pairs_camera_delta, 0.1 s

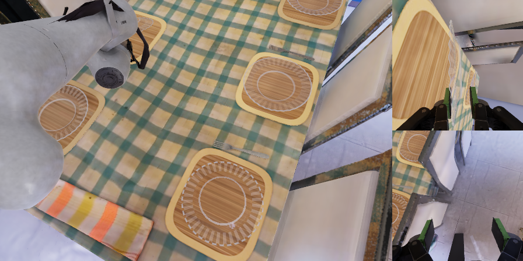R 465 46 244, 8 -4 100, 99 8 -8, 88. L -271 -360 825, -16 -67 73, -12 -72 -69, 30. Camera 665, -5 -44 -90

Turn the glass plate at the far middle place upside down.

L: position x=+3 y=+11 z=+18 rotation rx=-3.4 ry=+1.4 rz=+0.7 grip=+12
